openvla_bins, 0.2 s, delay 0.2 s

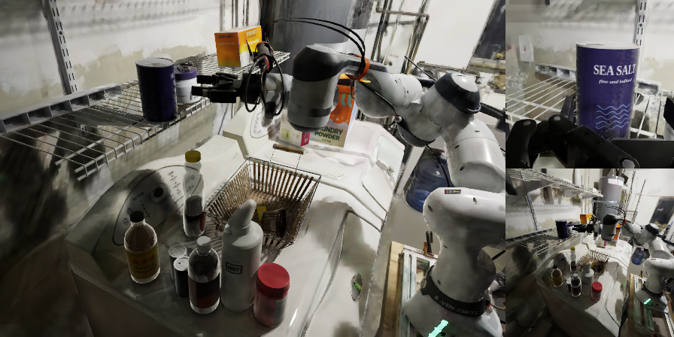R -143 -203 756, -100 -7 -6, -2 -53 85, 88. Camera 632, 6 -85 -53

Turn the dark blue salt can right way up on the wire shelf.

128 128 128 128 128 128 255
